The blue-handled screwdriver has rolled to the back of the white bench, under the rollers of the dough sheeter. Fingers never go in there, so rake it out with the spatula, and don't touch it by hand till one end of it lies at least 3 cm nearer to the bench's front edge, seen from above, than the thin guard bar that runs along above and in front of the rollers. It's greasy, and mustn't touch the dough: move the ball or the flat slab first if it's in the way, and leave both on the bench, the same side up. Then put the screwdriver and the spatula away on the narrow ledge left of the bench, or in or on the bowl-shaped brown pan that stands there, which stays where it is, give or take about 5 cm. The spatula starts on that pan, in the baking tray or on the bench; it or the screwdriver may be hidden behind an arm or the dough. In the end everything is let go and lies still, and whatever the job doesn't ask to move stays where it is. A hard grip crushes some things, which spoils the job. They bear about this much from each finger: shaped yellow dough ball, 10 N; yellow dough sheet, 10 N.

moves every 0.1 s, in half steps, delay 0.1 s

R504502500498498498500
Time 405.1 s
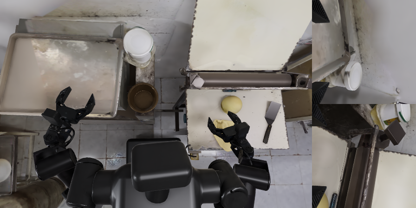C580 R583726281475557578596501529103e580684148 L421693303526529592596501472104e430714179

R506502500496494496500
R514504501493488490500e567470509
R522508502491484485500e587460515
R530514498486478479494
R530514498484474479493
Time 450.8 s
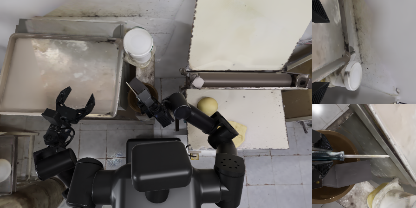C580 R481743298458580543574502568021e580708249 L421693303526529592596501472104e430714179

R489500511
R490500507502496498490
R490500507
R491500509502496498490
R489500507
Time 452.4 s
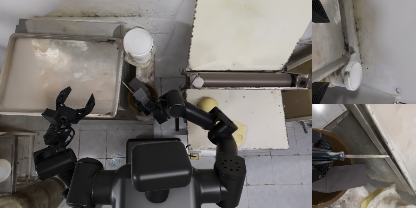C580 R478749302458580543571500570021e579706253 L421693303526529592596501472104e430714179

R500542494
R500534496
R502526498
R502520498
R500518498
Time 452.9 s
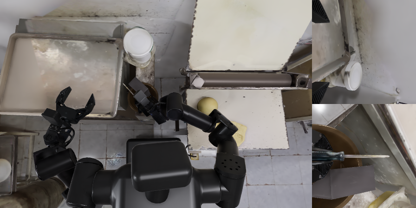C580 R478756301458580542571500570021e580707251 L421693303526529592596501472104e430714179

R500516496
R500514496
R502514498
R502510498
R502510498
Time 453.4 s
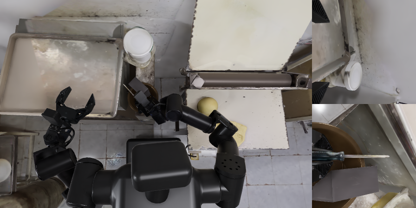C580 R478759301458580542571500570021e581707250 L421693303526529592596501472104e430714179

R500512498
R500510498500498500514
R500504498500498500512
R502500500500500500510
hold
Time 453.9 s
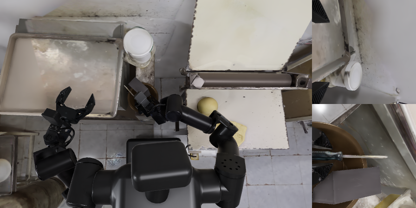C580 R478761301458580542570500571029e581707250 L421693303526529592596501472104e430714179

hold
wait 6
R502494498
R504488496
R511476491
R517466487
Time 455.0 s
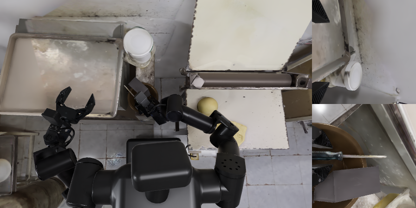C580 R478759300458580542571500571031e582707250 L421693303526529592596501472104e430714179

R521450480
R522440476
R522428478
R523420480e502496504
R519422486e503490514
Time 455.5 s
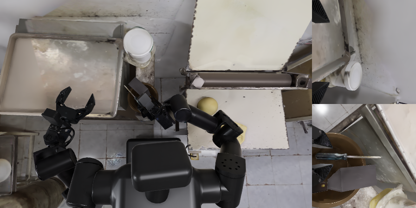C580 R484744294458581541571500571031e585705250 L421693303526529592596501472104e430714179

R513428489
R510450495
R506466502
R504484502e513480517
R500494502e513484513
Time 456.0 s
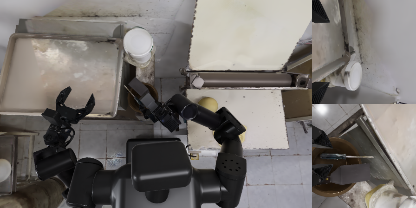C580 R487730291458581541571501571031e586703253 L421693303526529592596501472104e430714179

hold
hold
hold
hold
hold
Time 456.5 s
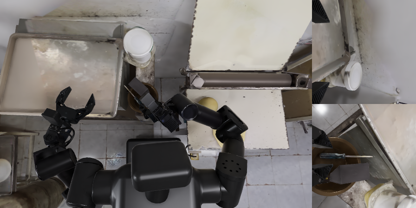C580 R487730291458580542571500571031e587701255 L421693303526529592596501472104e430714179

hold
hold
hold
hold
hold
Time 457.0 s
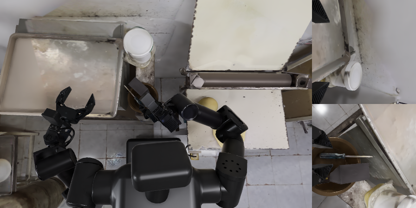C580 R487730291458580542571500571031e587701255 L421693303526529592596501472104e430714179

hold
hold
hold
hold
hold
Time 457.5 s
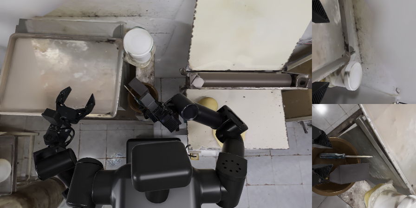C580 R487730291458580542571500571031e587701255 L421693303526529592596501472104e430714179

done
